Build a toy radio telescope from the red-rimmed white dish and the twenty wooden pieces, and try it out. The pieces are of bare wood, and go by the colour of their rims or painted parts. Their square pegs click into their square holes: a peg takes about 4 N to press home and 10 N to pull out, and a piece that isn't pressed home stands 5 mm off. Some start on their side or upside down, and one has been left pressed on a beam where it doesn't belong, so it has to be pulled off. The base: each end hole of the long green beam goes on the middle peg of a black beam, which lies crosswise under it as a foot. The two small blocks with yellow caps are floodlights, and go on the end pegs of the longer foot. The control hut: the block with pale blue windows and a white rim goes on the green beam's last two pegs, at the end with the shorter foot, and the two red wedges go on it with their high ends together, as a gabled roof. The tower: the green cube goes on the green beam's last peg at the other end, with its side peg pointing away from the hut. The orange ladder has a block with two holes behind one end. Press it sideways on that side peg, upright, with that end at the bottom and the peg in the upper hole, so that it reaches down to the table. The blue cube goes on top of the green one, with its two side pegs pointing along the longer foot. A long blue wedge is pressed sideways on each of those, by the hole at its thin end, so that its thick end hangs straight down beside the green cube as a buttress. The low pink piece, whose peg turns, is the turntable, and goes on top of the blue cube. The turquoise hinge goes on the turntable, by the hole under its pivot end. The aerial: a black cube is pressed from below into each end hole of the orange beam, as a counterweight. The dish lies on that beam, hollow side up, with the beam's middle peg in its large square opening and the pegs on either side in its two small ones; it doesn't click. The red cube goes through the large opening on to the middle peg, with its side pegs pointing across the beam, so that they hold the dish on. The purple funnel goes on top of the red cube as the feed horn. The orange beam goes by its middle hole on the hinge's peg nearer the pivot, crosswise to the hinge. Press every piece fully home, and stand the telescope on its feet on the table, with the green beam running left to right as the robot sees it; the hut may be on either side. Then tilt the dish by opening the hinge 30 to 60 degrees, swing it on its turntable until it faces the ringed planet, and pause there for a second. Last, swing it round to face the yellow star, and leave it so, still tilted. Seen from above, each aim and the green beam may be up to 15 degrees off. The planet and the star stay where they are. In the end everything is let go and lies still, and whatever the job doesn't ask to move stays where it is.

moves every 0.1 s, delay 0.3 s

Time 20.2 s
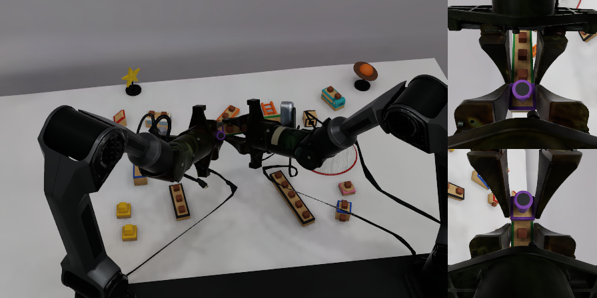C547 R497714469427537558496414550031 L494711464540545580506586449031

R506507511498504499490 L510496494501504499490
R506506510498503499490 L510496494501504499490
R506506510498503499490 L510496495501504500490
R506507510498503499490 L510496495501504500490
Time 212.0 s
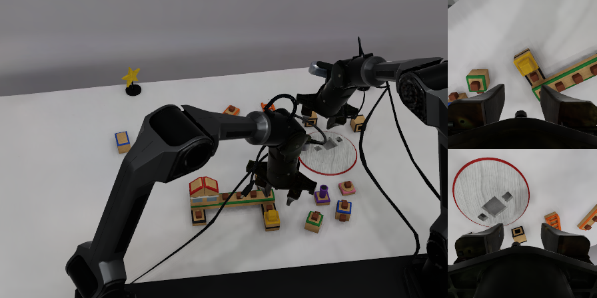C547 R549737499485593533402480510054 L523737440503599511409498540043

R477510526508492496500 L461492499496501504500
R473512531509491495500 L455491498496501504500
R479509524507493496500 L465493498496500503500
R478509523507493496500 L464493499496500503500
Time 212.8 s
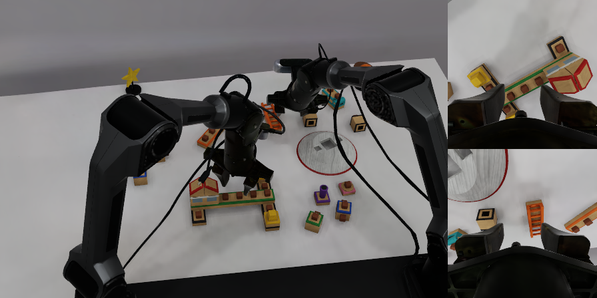C547 R535743514487589545401491489054 L501731442498600507409495541043

R490516513503496497500 L462494497496501503500
R490518515503496497500 L455492498495502504500
R494515511502497498500 L465494497496501503500
R497509506 L465495497496501503500
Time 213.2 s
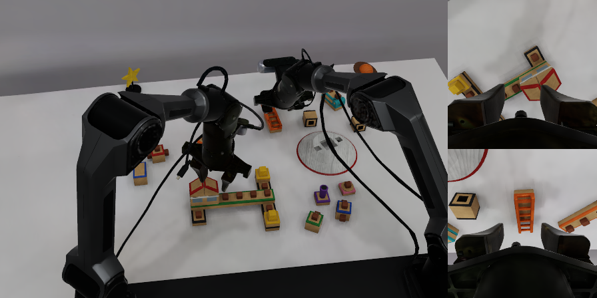C547 R528746520487586549402496481054 L489729443495600505409494541043

R499504503 L461496497496501504500
R500502503 L454496498495501505500
R500502502 L464497497496501504500
R500502502 L464498497496501504500
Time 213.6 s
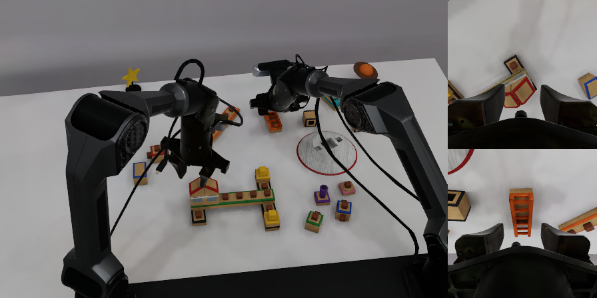C547 R527750522488586549402498479054 L478727444493600502409493541043

R500502502 L463499497496502503500
L462499497495502503500
L465499496496501503500
L476499495496501503500
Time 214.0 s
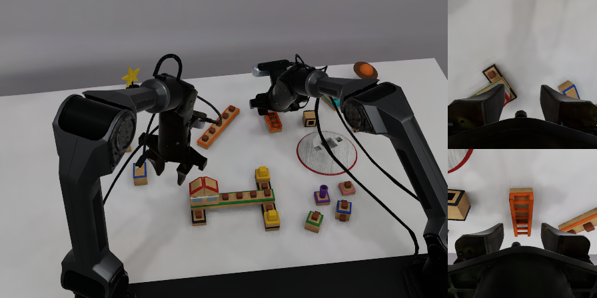C547 R527750522488586550402498479054 L466726445490599499409491541043

L481501495497501502500
L483501495497501502500
L483502495497501502500
L484501496497501502500
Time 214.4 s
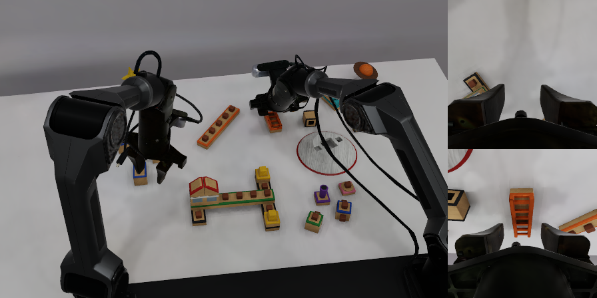C547 R527751522488586550402499479054 L458726446487599497410490542043

L486501496497501501500
L487501496497501501500
L488502495497501501500
L488502495497501501500
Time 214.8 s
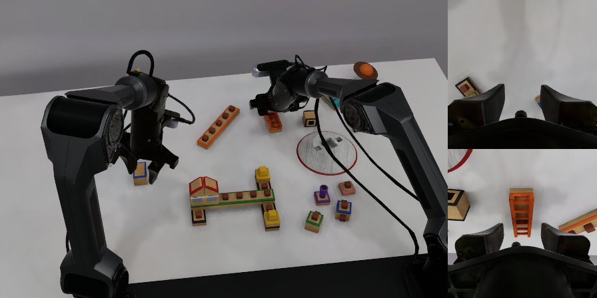C547 R527751522488586550402499479054 L453726446486599496410489542043

L490502495
L493502495
L496502495
L497502494
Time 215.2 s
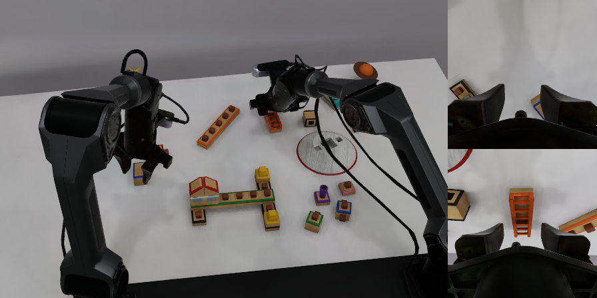C547 R527751522488586550402499479054 L451726446486599496410489542043

L497502494
L498501495
L498500497
L499500498
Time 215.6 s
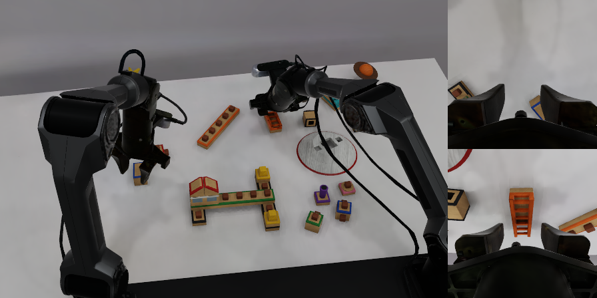C547 R527751522488586550402498479054 L450727446486599495410489543043

hold
hold
hold
hold
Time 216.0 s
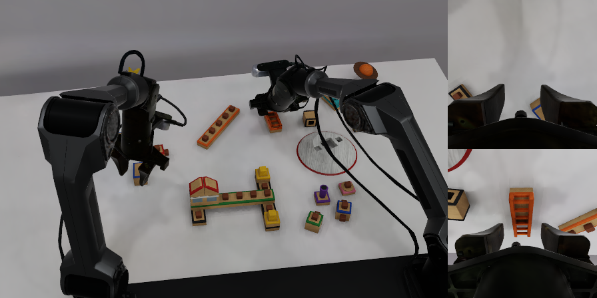C547 R527751522488586550402498478054 L449727445486599494410489543043

hold
R500506501500500499500
R501510503
R502513504499499499500
R502511503
R501509502
R502507502
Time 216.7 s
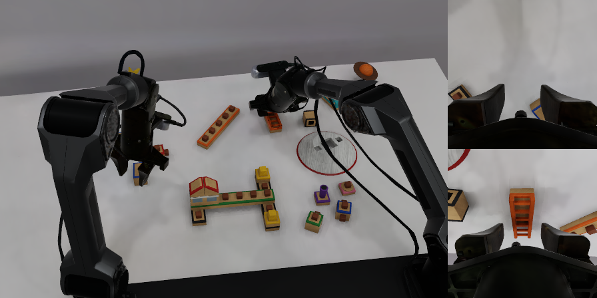C547 R527753523488586550403500478054 L449727445485599494410489543043

R502508503
R502507503
R502507503
R502507502
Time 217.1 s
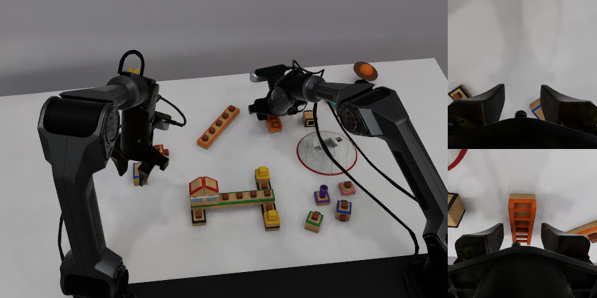C547 R526756524488586549403501476054 L449727445485599494410489543043

R502504502
R502502501
R502501501
R502500501
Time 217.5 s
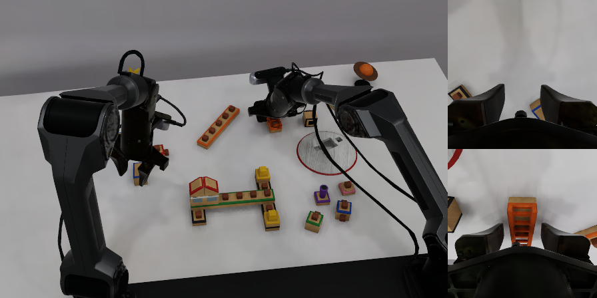C547 R526758524488586549403501476054 L449727445485599494410489543043

R502500501
R502500501
R502500501
hold
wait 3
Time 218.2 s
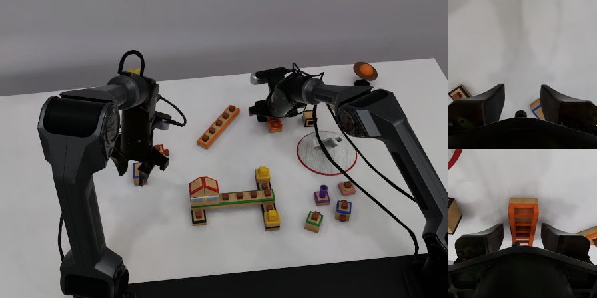C547 R527758524488586549403500477054 L449727445485599494410489543043

hold
R500500500500500500460
R500500500500500500460
R500500500500500500460
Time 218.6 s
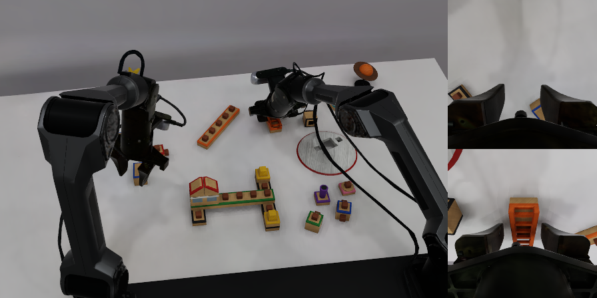C547 R527758524488586549403499477054 L449727445485599494410489543043

R500500500500500500470
R500500500500500500470
R500500500500500500470
R498487496
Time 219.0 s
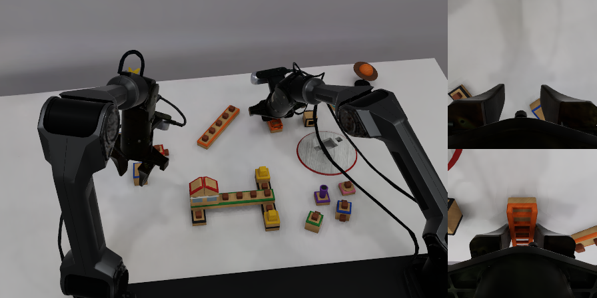C547 R527758524488586549403499477031 L449727445485599494410489543043

R495474493500501500490
R487476480500503500490
R481482469500504500490
R475493460499504499490
R480499468
R480499470500503499490
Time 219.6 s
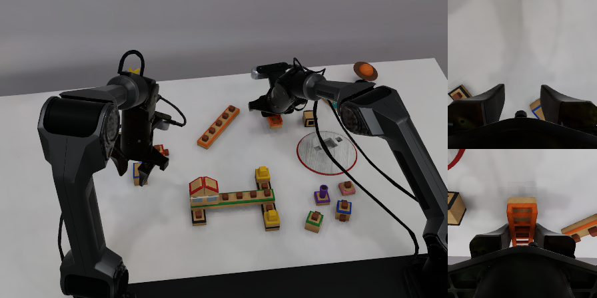C547 R525752521489586550402498481031 L449727445485599494410489543043

R482496472501503499490
R484495473501504500490
R486495476501503499490
R489495481
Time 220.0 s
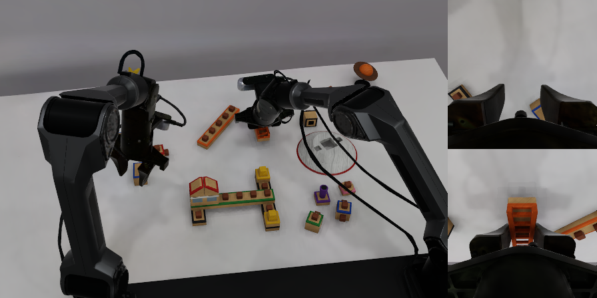C547 R517753510491587549401499485031 L449727445485599494410489543043

R494501486
R498505489500501498490
R501507493
R501508494
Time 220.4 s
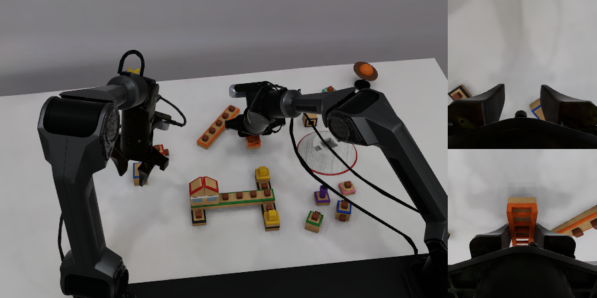C547 R512753504491586550401498486031 L449727445485599494410489543043

R500510493
R500512492
R499512492
R498511493
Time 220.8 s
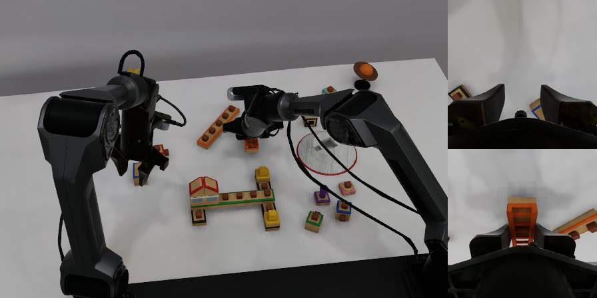C547 R512754503492586550401498489031 L449727445485599494410489543043

R499508494
R500505495
R501503496
R501503496
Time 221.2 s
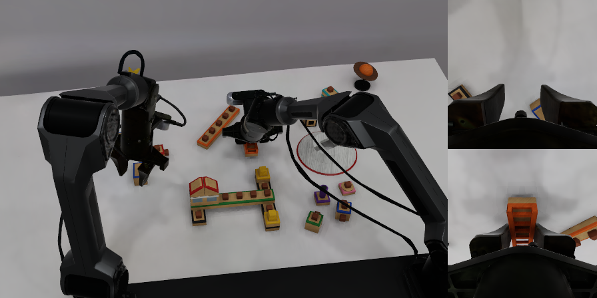C547 R511757502493586550401498489031 L449727445485599494410489543043

R501503496
R501502497
hold
hold
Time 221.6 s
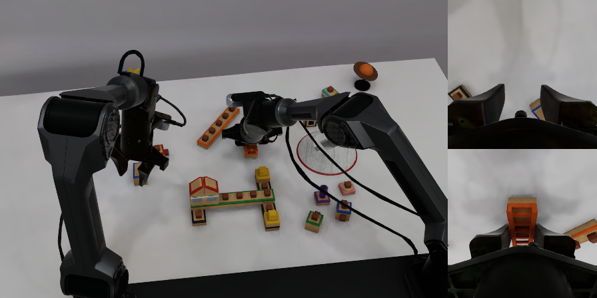C547 R512758501493586550401499489031 L449727445485599494410489543043

hold
hold
R500499501500501500514
R500499500500501500514
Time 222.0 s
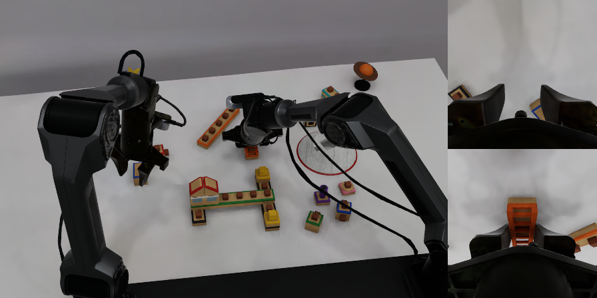C547 R512758501494586550401500488031 L449727445485599494410489543043

R500499501500501500512
hold
hold
hold
hold
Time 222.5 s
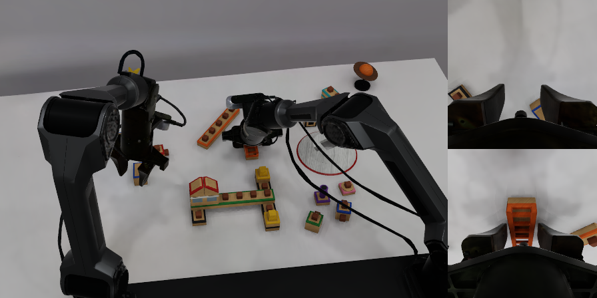C547 R512758501494586550401499488043 L449727445485599494410489543043

R501493498
R501487496
R503475492
R504465488
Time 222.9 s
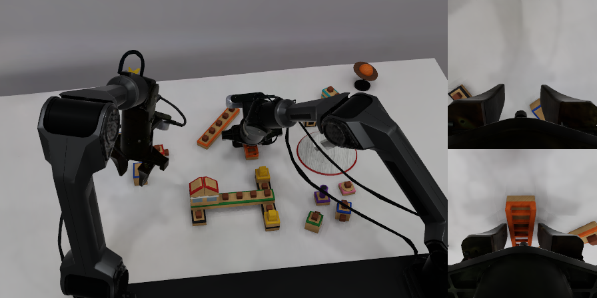C547 R512758501494586550401499489043 L449727445485599494410489543043

R513466479496502501500
R521472473493503501500
R527478469491504500500
R531485467490505500500
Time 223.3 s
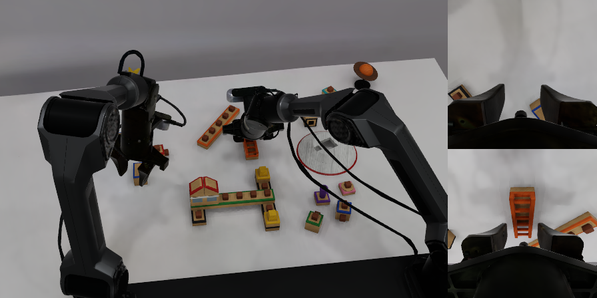C547 R513748498494586550401499489043 L449727445485599494410489543043

R535490467490506500500
R536493467490506500500
R527496477492504500500
R526497476492504500500
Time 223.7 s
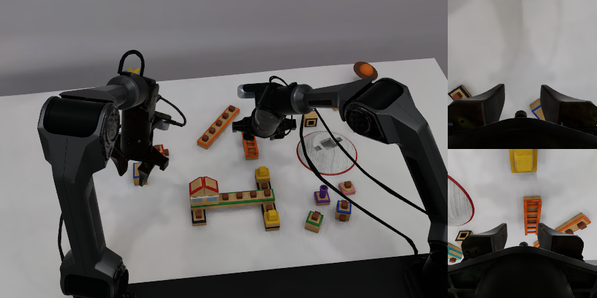C547 R520741488495590542400498494043 L449727445485599494410489543043

R529498473491505500500
R534499468490506500500
R527499476492505500500
R527500475492505501500
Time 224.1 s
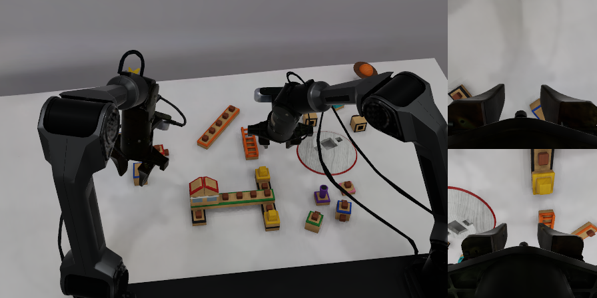C547 R529740480497594535400497499043 L449727445485599494410489543043

R529500473491505501500
R533500468490505501500
R525500476493504501500
R525502475492504500500
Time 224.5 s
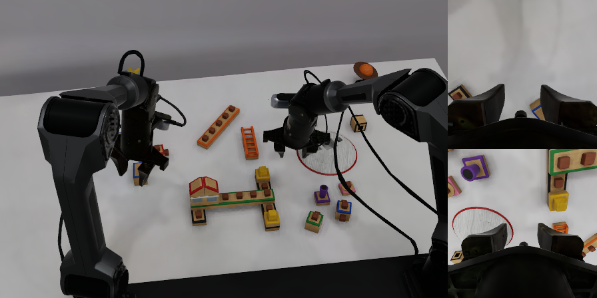C547 R538739472499596527400498504043 L449727445485599494410489543043

R528503472492505500500
R533504467490506500500
R525504474492505501500
R525506474492504501500
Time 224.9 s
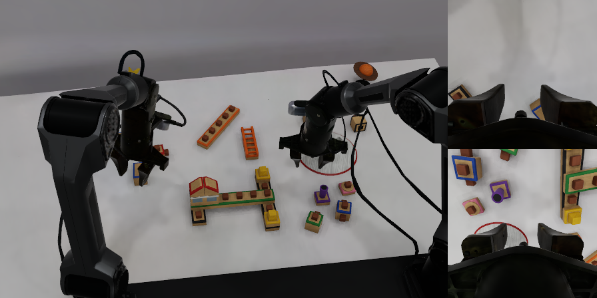C547 R546739464500598519400498509043 L449727445485599494410489543043

R525508474492504501500
R526509473492504501500
R522508477493504501500
R515506484495503501500
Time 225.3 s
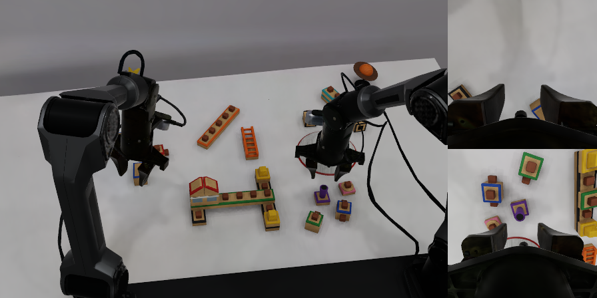C547 R554740456500599510401499514043 L449727445485599494410489543043

R510507489497503501500
R508509491498502501500
R507510493
R506510494499502501500
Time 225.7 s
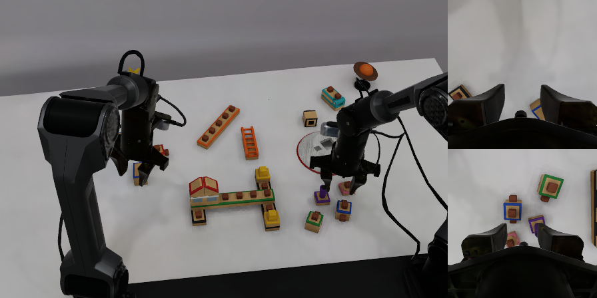C547 R560742450501600503401501517043 L449727445485599494410489543043

R505510494
R506511494
R506512493498502501500
R506511493497502501500
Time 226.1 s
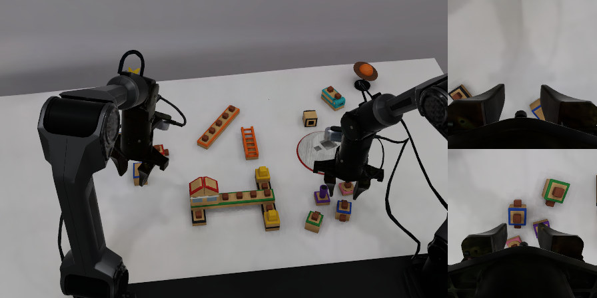C547 R562744449501600503402500518043 L449727445485599494410489543043

R505509495
R503506496
R503505497
R502504497
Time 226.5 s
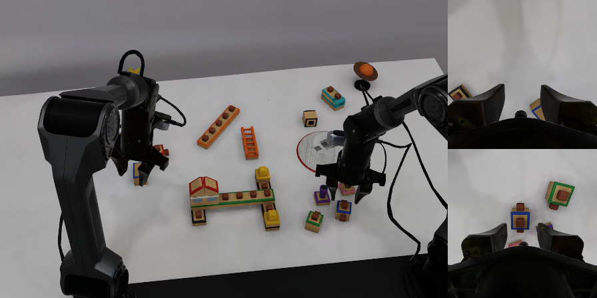C547 R563746447500600501402500519043 L449727445485599494410489543043

R502504497
R502505497
R502504497
R501502498
hold
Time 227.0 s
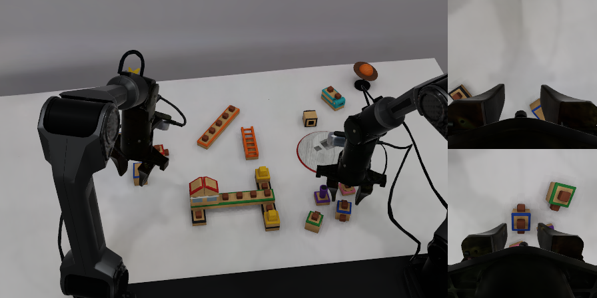C547 R563747447500600501402500519043 L449727445485599494410489543043

hold
hold
R500507500500500500510
R500512500500500500510
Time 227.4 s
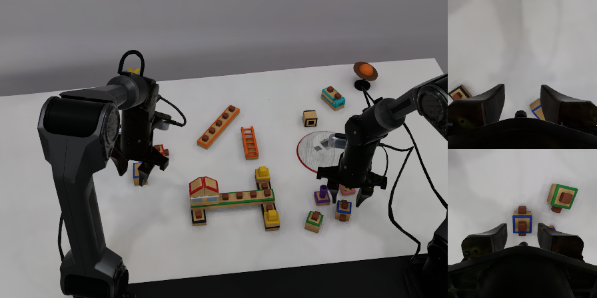C547 R563748447500600500402500520043 L449727445485599494410489543043

R500515500500499500506
R500510500
R500508500
R500507500
R499508500
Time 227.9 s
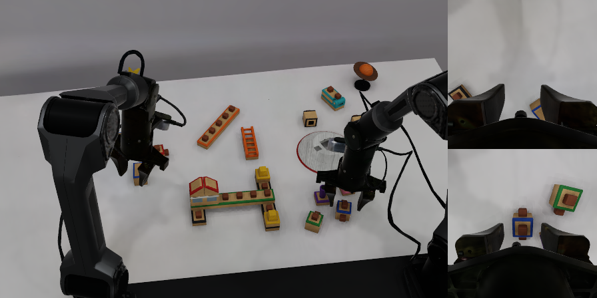C547 R564752446500600500402500519053 L449727445485599494410489543043

R499508500
R499508500
R500507500
R500505500
